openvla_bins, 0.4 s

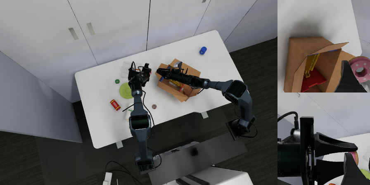R 127 -134 1248, -90 -33 28, 39 -36 85, 25. L 62 -127 1283, 36 -33 88, 15 -90 -40, 33. Camera 1455, 0 -28 -96

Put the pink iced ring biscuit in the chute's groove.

128 129 128 128 128 128 61 130 120 120 133 131 131 73
